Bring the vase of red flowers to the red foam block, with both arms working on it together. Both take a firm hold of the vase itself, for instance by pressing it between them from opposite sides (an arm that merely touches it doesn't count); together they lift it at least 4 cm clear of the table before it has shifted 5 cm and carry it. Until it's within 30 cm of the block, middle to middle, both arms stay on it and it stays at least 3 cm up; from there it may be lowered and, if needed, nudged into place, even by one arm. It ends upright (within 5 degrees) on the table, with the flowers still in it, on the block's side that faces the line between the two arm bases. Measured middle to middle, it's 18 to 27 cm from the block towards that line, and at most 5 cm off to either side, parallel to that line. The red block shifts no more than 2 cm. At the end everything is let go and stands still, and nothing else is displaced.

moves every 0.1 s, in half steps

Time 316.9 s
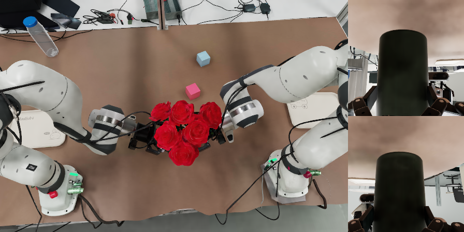C564 R509730333411535470533502406083e612600328 L501729332592535484518499598083e391602317

R547456584493498510490 L603462588494500487490
R545454580493498510490 L600462584496500488490
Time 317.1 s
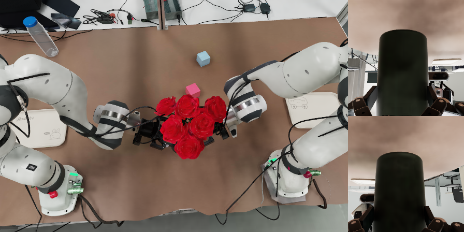C564 R513731338412535469534502406083e614600329 L506729337592535484517499599083e392604322

R546454579493498510490 L600462584496500488490
R547454577492498509490 L600462584496500488490
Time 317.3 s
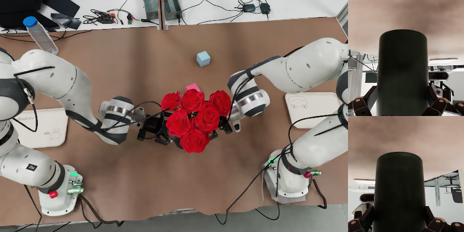C564 R517731343412535469534502406083e615600330 L509729342593535485516499599083e393606325

R545454573491498511490 L598462580496500488490
R547458574492498509490 L600466581495500489490
